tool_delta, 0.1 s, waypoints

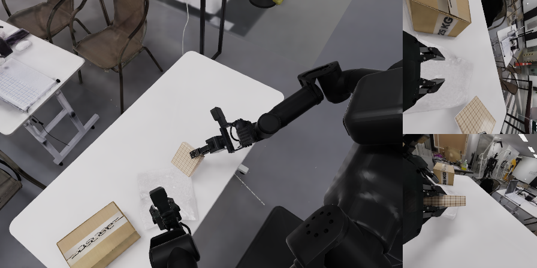R -20 959 513, -80 59 -10, 48 73 48, 23. L -146 1020 334, -34 70 62, 87 -1 49, 50. Camera 1088, 0 85 53, 100 0 0

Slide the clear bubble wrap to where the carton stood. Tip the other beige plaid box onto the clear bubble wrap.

R467462529517494500495 L494485437502499499499
